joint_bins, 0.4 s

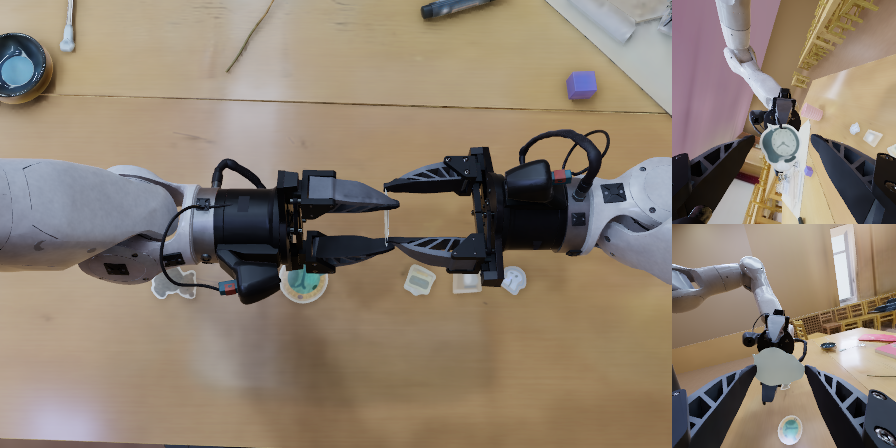R joints -164 35 114 -104 99 -43 53, 305 -59 212, -1 100 0, 97 1 -26, 59. L joints 164 57 -112 -110 13 -26 57, 299 -43 218, -1 -100 -1, -35 2 -94, 70. Camera 149 0 858, 23 0 -97, 0 -100 0

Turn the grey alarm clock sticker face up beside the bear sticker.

128 128 128 128 128 128 128 149 124 130 130 127 126 127 129 216
